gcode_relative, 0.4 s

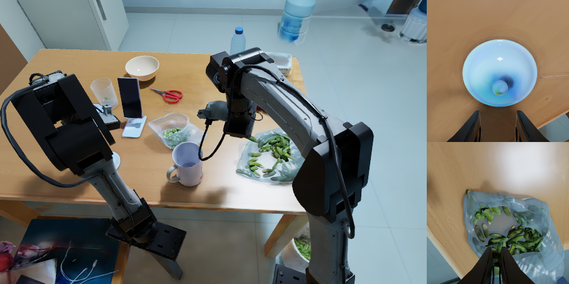R 296 51 181, 20 -8 -98, 98 5 20, 9. L 163 476 90, 0 0 -100, -45 -89 0, 31. Camera -124 -6 698, 57 19 -80, 32 -95 0

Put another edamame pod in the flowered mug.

T1 G91 G1 X-29.8 Y49.9 Z3.1 A5.6 B2.1 C0.8 S7.2
T2 G91 G1 X0.0 Y0.0 Z0.0 A0.0 B0.0 C0.0 S31.9
